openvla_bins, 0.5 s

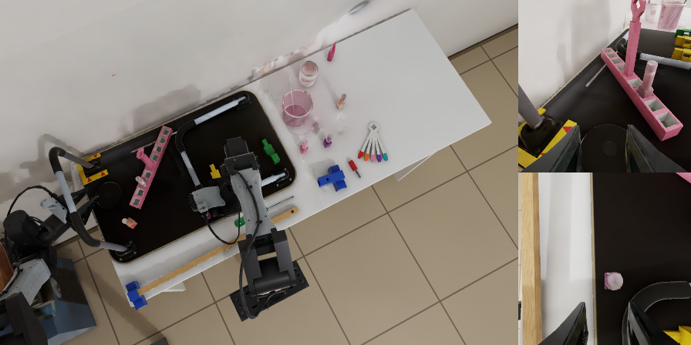R -122 97 1162, -51 46 72, -42 -87 26, 32. L -460 63 1173, 59 -67 45, 79 59 -16, 36. Camera 1249, 0 -26 -97

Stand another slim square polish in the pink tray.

121 134 139 128 129 132 84 128 128 128 128 128 128 95
